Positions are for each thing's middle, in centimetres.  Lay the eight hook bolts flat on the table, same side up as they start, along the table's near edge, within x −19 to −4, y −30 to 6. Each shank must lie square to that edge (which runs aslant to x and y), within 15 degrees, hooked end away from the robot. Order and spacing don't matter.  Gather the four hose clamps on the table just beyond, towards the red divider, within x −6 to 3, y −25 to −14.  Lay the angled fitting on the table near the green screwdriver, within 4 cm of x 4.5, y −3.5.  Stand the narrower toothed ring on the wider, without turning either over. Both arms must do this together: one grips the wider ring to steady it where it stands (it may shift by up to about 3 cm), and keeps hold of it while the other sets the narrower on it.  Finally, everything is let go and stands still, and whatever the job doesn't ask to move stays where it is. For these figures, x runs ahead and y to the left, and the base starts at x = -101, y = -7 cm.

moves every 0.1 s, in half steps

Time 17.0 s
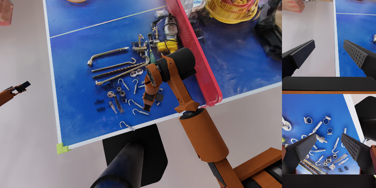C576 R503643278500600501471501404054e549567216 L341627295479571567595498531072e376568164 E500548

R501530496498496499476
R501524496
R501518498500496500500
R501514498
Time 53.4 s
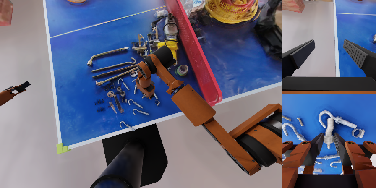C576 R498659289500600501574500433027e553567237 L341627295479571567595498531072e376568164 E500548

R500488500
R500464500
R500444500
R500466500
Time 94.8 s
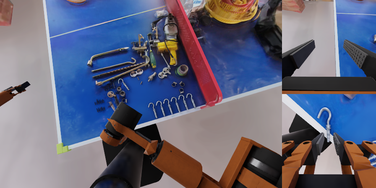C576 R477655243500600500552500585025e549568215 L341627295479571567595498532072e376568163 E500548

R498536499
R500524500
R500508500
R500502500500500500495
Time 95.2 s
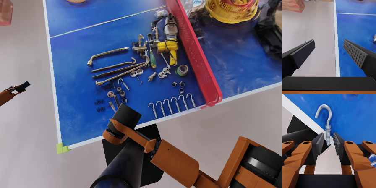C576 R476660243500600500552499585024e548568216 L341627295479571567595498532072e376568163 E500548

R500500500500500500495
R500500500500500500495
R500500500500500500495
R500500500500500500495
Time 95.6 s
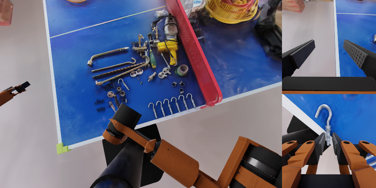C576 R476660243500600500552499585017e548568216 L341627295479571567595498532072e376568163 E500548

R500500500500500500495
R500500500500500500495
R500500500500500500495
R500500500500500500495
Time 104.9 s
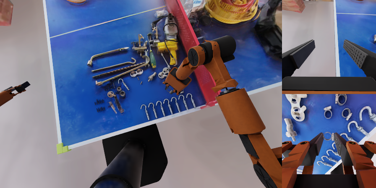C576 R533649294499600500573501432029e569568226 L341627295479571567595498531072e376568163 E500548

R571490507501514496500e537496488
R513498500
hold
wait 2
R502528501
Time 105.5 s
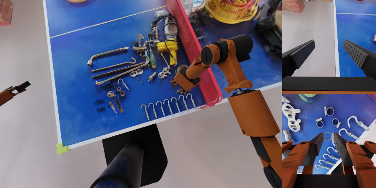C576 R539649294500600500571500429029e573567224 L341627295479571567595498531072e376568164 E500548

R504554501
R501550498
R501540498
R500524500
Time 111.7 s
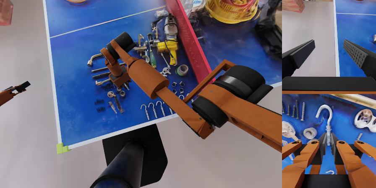C576 R468660302500600500580500560009e526555255 L341627295479571567595498531072e376568164 E500548

R500500500500500500495
R500492500500500500508
R500488500
R500456500
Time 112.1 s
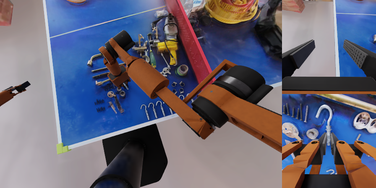C576 R467658303499600501580500561009e526555255 L341627295479571567595498531072e376568164 E500548

R500424500
R500452500e517504507
R504490499e510500509
hold
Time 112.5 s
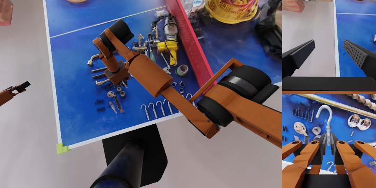C576 R467649302499600501579500561009e529556255 L341627295479571567595498531072e376568164 E500548

hold
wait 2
R503504490e504504493
R513510464500508500500e518518470
R527516431500516500500e535532440
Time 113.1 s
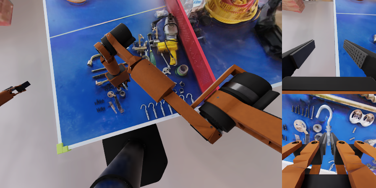C576 R469650297499600501582500557009e532559250 L341627295479571567595498531072e376568164 E500548

R543518402498520499500e549540415
R553514382498524499500e560540395
R560506374498526499500e565534384
R560496374500526500500e565524384
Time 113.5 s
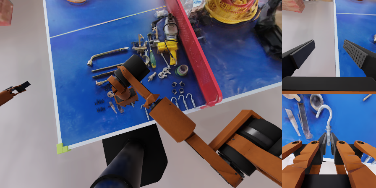C576 R480651273499600501592501540009e544567230 L341627295479571567595498531072e376568164 E500548

R554488387500524500500e560514395
R545486414498518499500e546506420
R529492446498512499500e528500450
R510496480e510500480
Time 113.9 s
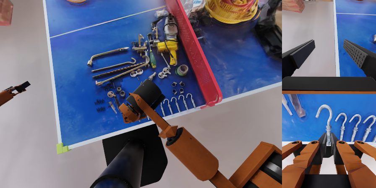C576 R488649257499600500596501529009e552568215 L341627295479571567595498531072e376568164 E500548

R503498497
hold
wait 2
R501524498500498500500
R501546496
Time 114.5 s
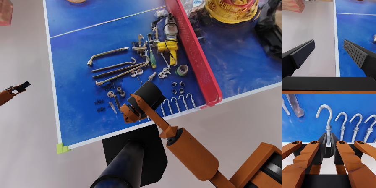C576 R488651258499600500596500529009e552568214 L341627295479571567595498531072e376568164 E500548

R503546497
R501540498
R500524500
R500508500
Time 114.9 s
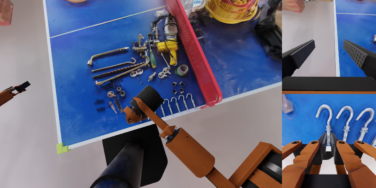C576 R489660257500600500596500529009e553568214 L341627295479571567595498531072e376568164 E500548

R500502500502500501514
R500500500502500501511
R500500500500500500508
hold
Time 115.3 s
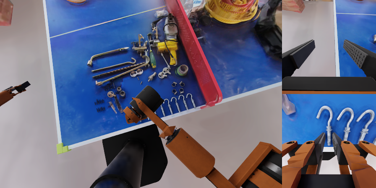C576 R488659257499600501596501529019e553568214 L341627295479571567595498531072e376568164 E500548

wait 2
R500482500
R500466500
R500460500500500500520
R500456500500500500520
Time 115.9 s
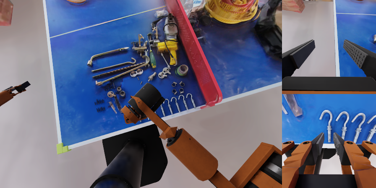C576 R488652257499600501596501529030e553568214 L341627295479571567595498531072e376568164 E500548

R500474500500500500514
R500494500
hold
hold
R496502507502498501500e501500503
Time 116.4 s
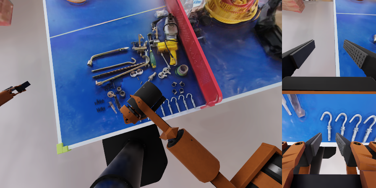C576 R488650258499600501596501529037e553568214 L341627295479571567595498531072e376568164 E500548

R483506528509494505500e501500509
R468510555518490510500e504502514
R454512576526488512500e505502518
R443508589531484516500e506502523
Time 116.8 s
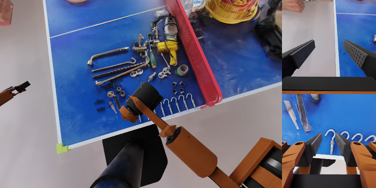C576 R480653270491598516593503537037e554569217 L341627295479571567595498531072e376568164 E500548

R433502596535480517500e509502526
R432496592536480518500e508502528
R431488588536478518500e509500526
R437484575531480516500e507500525
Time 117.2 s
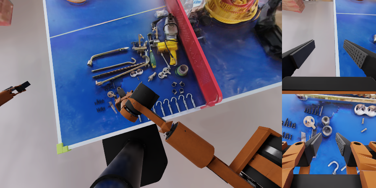C576 R467652287476590536586503550037e555569222 L341627295479571567595498531072e376568164 E500548

R446482559525482514500e506500523
R458482541520486510500e505500516
R476490524513492506500e503500509
R491496510506496502500e501500504
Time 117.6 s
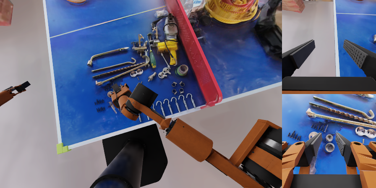C576 R458648297465582546580501560037e556569226 L341627295479571567595498531072e376568164 E500548

hold
hold
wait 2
R499516504
R500532508499502502500
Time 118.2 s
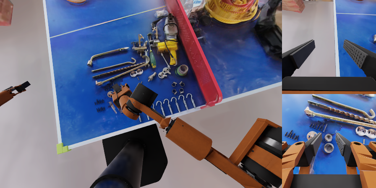C576 R458651298465582546580500560037e556569226 L341627295479571567595498531072e376568164 E500548

R498534506
R497530501
R498518499
R500506500
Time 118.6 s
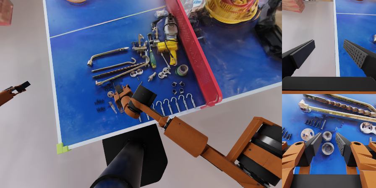C576 R458657298465582546581501559037e555569227 L341627295479571567595498531072e376568164 E500548

R500502500500500500495
R500500500500500500495
R500500500500500500495
R498500499500500500494
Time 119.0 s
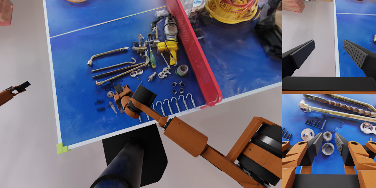C576 R458657298465581546581501559033e555569227 L341627295479571567595498531072e376568164 E500548

R500500500498500499495
R500500500500500500494
R500500500500500500494
R501500498500500500495
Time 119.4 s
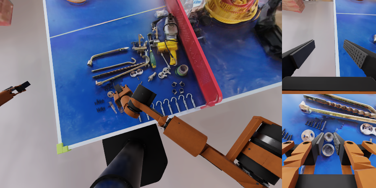C576 R458656299465581547581501559025e554569227 L341627295479571567595498531072e376568164 E500548

R500500500500500500494
R500500500500500500495
R502500501500500500495
R500494500500500500507
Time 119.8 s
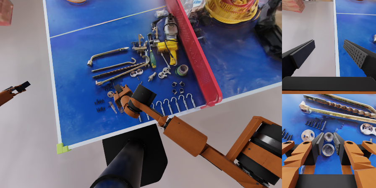C576 R458656298465581546581501559025e555569227 L341627295479571567595498531072e376568164 E500548

R500488500
R500470500
R500456500
R502472501
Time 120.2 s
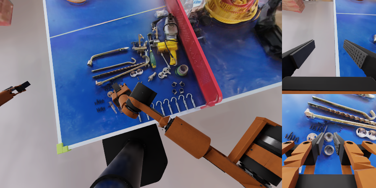C576 R457650298465581547580501560025e555569227 L341627295479571567595498531072e376568164 E500548

R502494501
hold
hold
hold
R504500499500484500500
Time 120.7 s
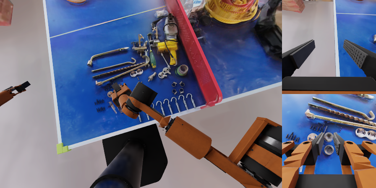C576 R457649298465581547580501560025e556569227 L341627295479571567595498531072e376568164 E500548

R510498501500468500500
R517498505500466500500
R517498505500468500500
R515498505500468500500
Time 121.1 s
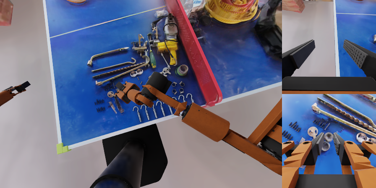C576 R460650297454582534560501580025e569567239 L341627295479571567595498531072e376568164 E500548

R515498505500466500500
R515498505500466500500
R515498505500466500500
R515498505500466500500
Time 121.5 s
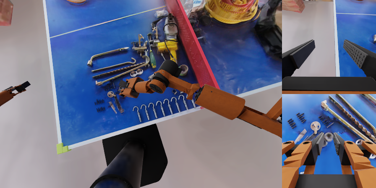C576 R462649297446582521536500593025e577562252 L341627295479571567595498531072e376568164 E500548

R515496505498466499500e519484535
R515496507498468501500e509490519
R512498502497468501500
R514498502500468500500
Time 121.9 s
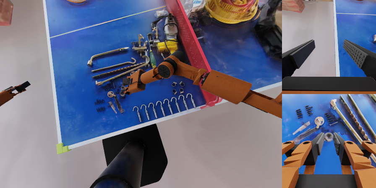C576 R465649297442581505509500600025e579559259 L341627295479571567595498531072e376568164 E500548

R513496504500468500500e493494517
R512496502498466501500e483500507
R513496500498468501500
R513498498498468499500
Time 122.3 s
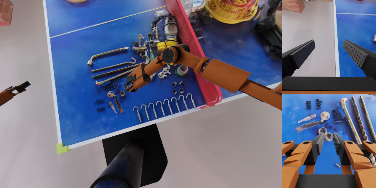C576 R469649298443582490483500599025e577558263 L341627295479571567595498531072e376568164 E500548

R511496504500466500500
R507498504500482500500e475502501
R506496502498486499500e474506496
R507498498498476499500
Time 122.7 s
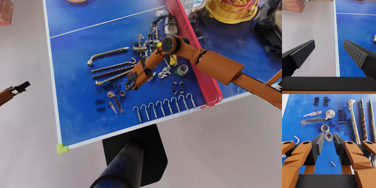C576 R471649298446582480465500594025e572557267 L341627295479571567595498531072e376568164 E500548

R508500500500480500500
R505496504499480502500
R510498501500476500500
R506496502500478500500
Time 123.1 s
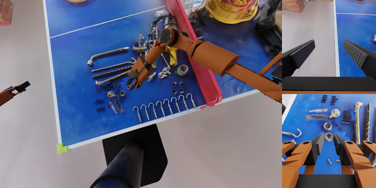C576 R473648298450582471450500586025e567555271 L341627295479571567595498531072e376568164 E500548

R502498501500490500500e479500502
Re490504493
hold
hold
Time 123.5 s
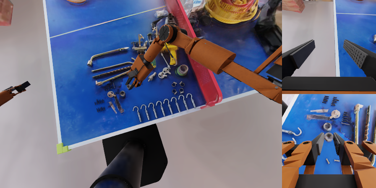C576 R473648299451582470448500585025e565554272 L341627295479571567595498531072e376568164 E500548

hold
L508502502500502500500e499500502
L532508512499510497500e498500506
L566518523499520496500e498500512
L597526532499528496500e499500518
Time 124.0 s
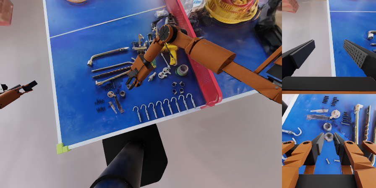C576 R473648299451582470448500585025e565554272 L348629297486572568597497524072e375568165 E500548

L623532536500536494500e497500522
L644532534500542492500e496500528
L660528531502546492500e495500530
L673528524502548492500e496498534
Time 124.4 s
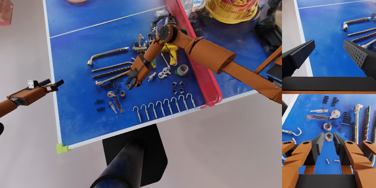C576 R473648299451582470448500585025e565554272 L383637305515571569599492487072e374568171 E500548

L678524513504550493500e497498537
L680522501507550492500e498498535
L674518491509548492500e497496537
L662514483511546493500e497496537
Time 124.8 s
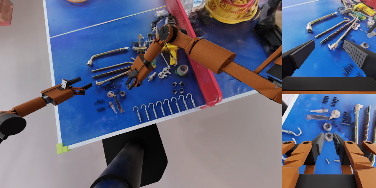C576 R473648299451582470448500585025e565554272 L421642304543566561586489451072e374567179 E500548

L651514473510542495500e496494539
L633512468510538495500e497494537
L616514465511536497500e500494535
L599514466509530497500e498494533
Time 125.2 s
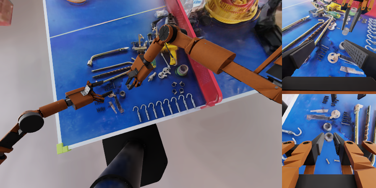C576 R473648299451582470448500585025e565554272 L449645297561560551568493427072e373566186 E500548

L581514468510526501500e499494531
L564514469508520500500e499494525
L551514472508518500500e500494521
L536514480506512502500e500494519
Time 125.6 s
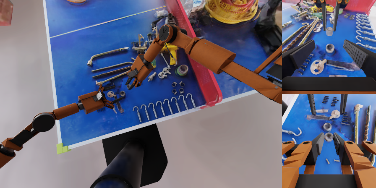C576 R473648299451582470448500585025e565554272 L462648290568557545556499417072e373565192 E500548

L523510486504508501500e500496513
L511504491502506501500e500498506
L505500497e499498502
hold
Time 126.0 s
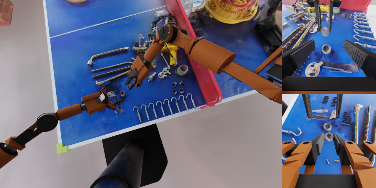C576 R473648299451582470448500585025e565554272 L465649289569557544553500415072e373565193 E500548

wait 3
L497506503500500500495
L494512505500500500495
L494512505500498500494
L494510505500500500494
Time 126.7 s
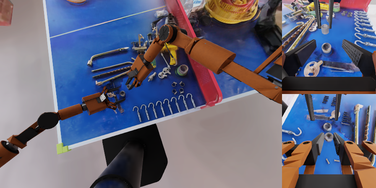C576 R473648299451582470448500585025e565554272 L464652289570557543553500415066e374564195 E500548

L497510503500500500494
L496508505500498500494e512500502
L497508503500500500494
L497506503500500500494
